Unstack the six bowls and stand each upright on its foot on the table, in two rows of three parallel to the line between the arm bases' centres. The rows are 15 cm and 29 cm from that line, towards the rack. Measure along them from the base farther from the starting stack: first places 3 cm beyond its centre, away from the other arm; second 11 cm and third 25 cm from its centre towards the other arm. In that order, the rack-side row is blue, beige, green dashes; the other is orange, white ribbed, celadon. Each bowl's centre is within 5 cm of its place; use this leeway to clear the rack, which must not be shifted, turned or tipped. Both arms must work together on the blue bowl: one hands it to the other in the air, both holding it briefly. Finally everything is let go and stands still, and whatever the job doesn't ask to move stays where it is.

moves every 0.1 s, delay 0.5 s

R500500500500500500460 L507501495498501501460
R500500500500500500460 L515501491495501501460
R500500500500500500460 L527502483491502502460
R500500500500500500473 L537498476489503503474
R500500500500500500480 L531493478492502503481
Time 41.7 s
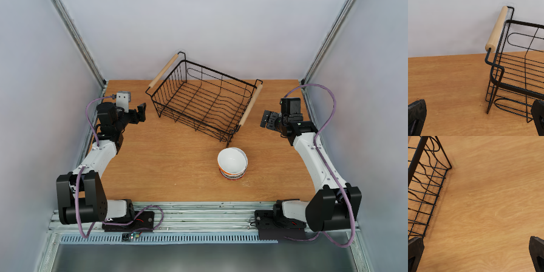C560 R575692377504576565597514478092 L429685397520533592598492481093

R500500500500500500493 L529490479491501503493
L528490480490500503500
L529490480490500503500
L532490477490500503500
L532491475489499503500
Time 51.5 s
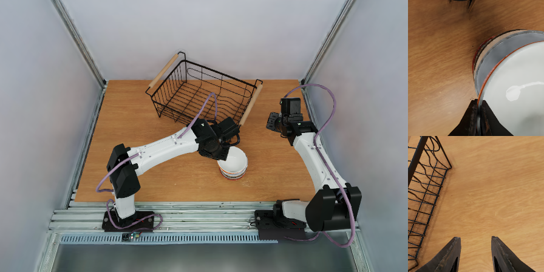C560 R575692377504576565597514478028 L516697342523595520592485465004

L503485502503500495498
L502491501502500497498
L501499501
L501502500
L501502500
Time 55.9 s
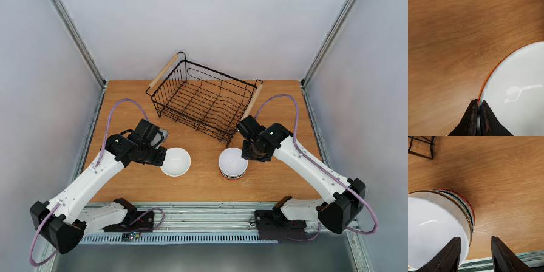C560 R548697339504597526598500482028 L460695338528591529593481469004

R500495497 L468518484497507498498
R500495497 L472517484497509497498
R500496498 L475517484497510497498
R500498498 L477517485497510496498
L478519486497510495498
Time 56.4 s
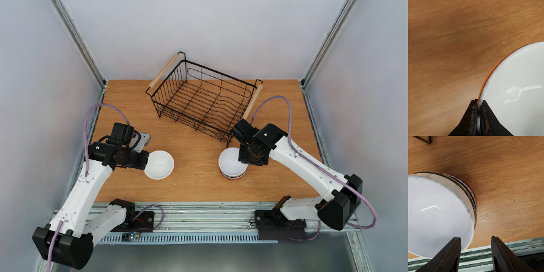C560 R546697335506598521598498481028 L444699337526592530594483470004

L477522487496510494498
L476522487497510494498
L489516490498510494498
L490516492500510494498
L488518494501509494498
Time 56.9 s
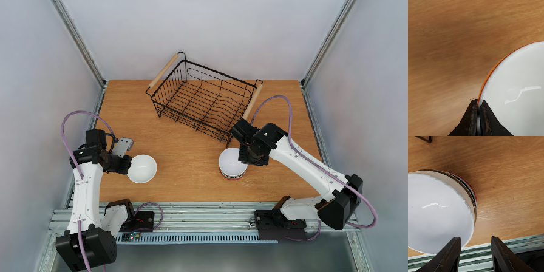C560 R546696335506598520598498481028 L427705335522592531595486472004

L488518495500506493498
L488521495500505493498
L494519498501506494498
L496519497501505493498
L500514497501503493498
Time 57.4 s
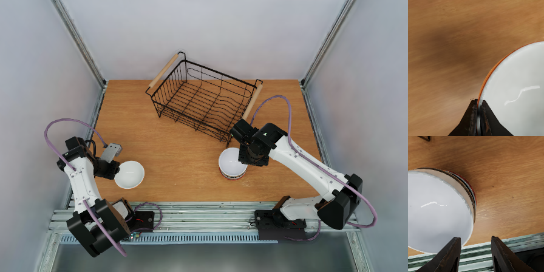C560 R546696334506598520598498481028 L414712332523594527594486468004

L505513498501503493498
L510512499501502493498
L512512498500502492498
L513512498500501492498
L512510498500500492498
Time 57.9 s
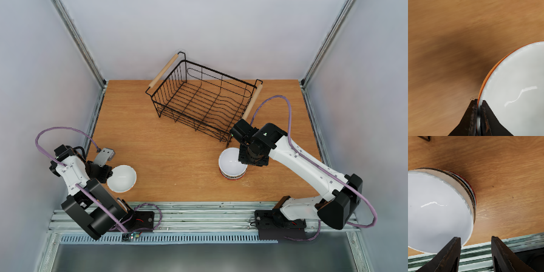C560 R546696334506598520598498481028 L405720331523594526593486466004

L513510497500500492498
L514510497500500491498
L514509497499500491498
L515506497499500491498
L515504497499500491498
